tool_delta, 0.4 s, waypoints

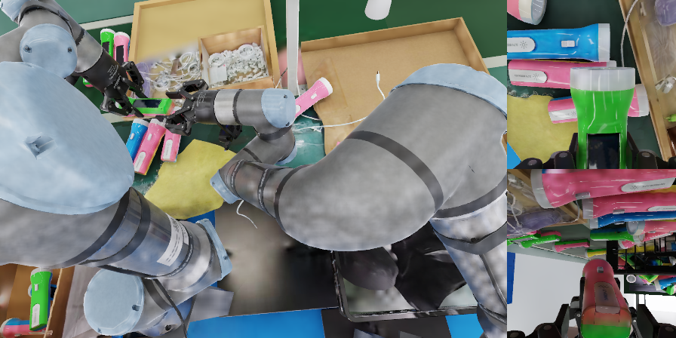R -291 601 436, -93 26 26, -27 0 -96, 65. L -363 621 456, 25 96 -7, 27 0 96, 42. Camera 776, -11 91 39, 99 12 0

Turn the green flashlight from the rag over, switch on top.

R500500512500500500460 L500500500500500500472
